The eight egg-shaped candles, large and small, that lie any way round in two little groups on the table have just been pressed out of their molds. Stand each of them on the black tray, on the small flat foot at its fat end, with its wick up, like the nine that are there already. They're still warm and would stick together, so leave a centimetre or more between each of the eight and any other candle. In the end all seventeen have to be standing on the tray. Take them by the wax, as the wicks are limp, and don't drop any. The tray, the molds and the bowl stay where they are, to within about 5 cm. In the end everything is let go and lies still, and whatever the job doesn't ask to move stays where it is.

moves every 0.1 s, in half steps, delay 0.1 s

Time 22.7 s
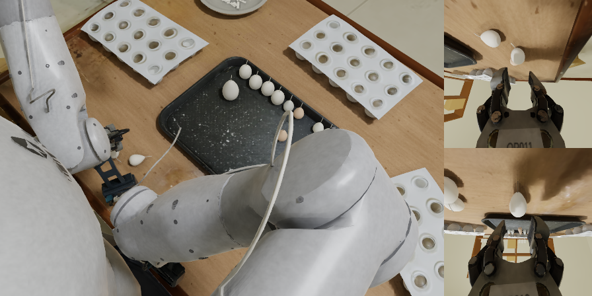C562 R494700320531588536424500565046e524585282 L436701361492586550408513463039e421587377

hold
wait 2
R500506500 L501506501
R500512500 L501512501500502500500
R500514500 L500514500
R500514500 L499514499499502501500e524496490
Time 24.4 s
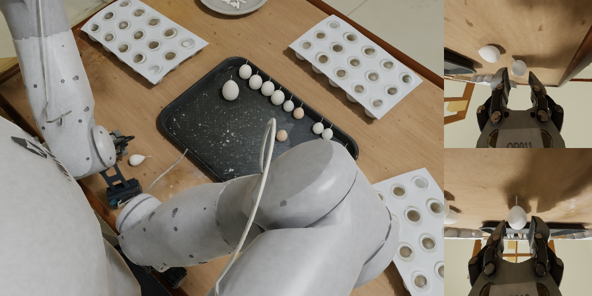C562 R495708321531588537424500565046e523592283 L437708362493586550407513466039e428590373

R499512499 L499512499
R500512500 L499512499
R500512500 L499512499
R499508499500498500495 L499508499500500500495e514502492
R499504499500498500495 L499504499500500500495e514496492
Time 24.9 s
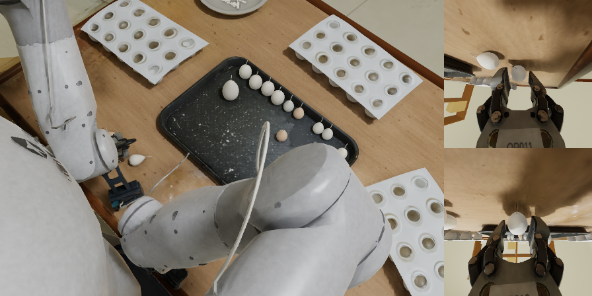C562 R495711321531588537424500565044e522594283 L437711362493587550407512465037e429591372

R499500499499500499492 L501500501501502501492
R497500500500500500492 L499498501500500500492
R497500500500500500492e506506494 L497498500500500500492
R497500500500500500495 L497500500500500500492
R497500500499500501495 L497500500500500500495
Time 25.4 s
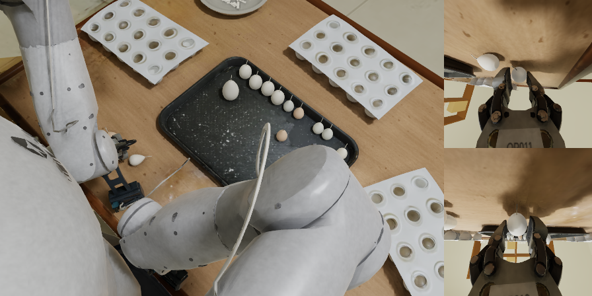C562 R495711320531588537424500564039e522594283 L437711362493586550407513466030e431591371

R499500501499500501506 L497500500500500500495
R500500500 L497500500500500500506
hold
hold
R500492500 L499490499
